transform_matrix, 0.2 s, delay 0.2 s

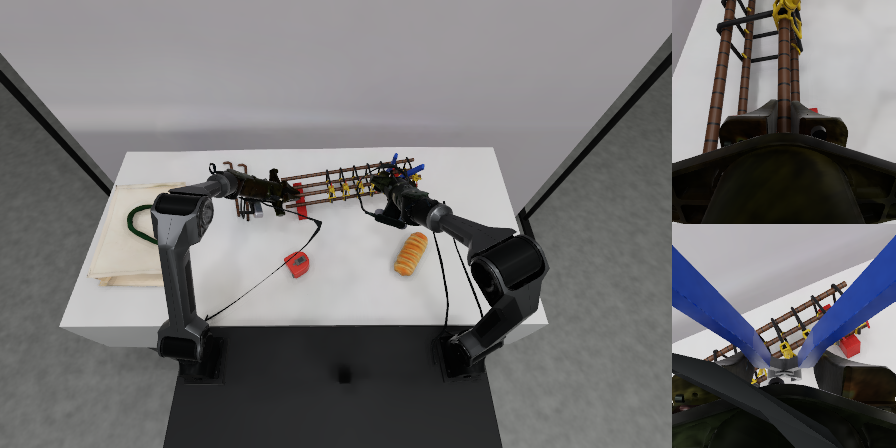R 426 -157 237, 79 8 -61, -17 -92 -34, 51. L 467 116 110, 32 -66 -68, -95 -19 -26, 12. Camera -161 3 1003, 51 -1 -86, -1 -100 1
right matrix: 0.589 -0.167 0.791 0.426 -0.373 -0.924 0.082 -0.157 0.717 -0.343 -0.607 0.237; gripper: 0.051
left matrix: -0.045 -0.947 0.318 0.467 -0.724 -0.188 -0.663 0.116 0.688 -0.260 -0.677 0.110; gripper: 0.012

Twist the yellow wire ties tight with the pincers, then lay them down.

right matrix: 0.566 -0.187 0.803 0.435 -0.388 -0.920 0.059 -0.164 0.727 -0.345 -0.593 0.236; gripper: 0.047
left matrix: -0.045 -0.947 0.318 0.467 -0.725 -0.188 -0.663 0.116 0.688 -0.260 -0.678 0.110; gripper: 0.000
